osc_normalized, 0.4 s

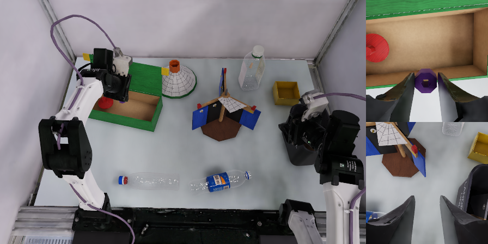R 243 -273 270, 85 33 -41, 36 -93 1, 36. L 428 273 149, 53 -18 -83, -31 -95 1, 28. Camera -180 27 983, 51 2 -86, 2 -100 -1

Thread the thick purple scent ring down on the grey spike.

[0.000, 0.000, 0.000, 0.000, 0.000, 0.000, 0.22, 0.001, -0.622, 0.304, -0.041, -0.035, -0.202, 1.00]
